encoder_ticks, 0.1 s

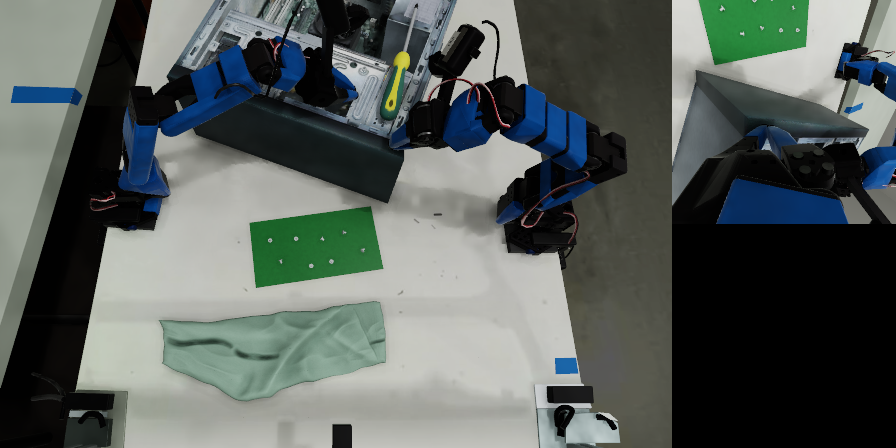R joints 12 -20 -1 71 18, 35 -66 183, 8 64 -76, -15 76 63, 0. L joints -23 27 -44 58 88, 139 -10 162, 30 -70 -65, -94 -33 -8, 4. Camera -266 5 678, 34 -2 -94, 5 -100 4
2183,1821,2033,2854,2257,0,1781,2354,1551,2708,3048,4

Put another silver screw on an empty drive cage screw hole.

2189,1833,2045,2859,2257,0,1773,2334,1582,2683,3053,0
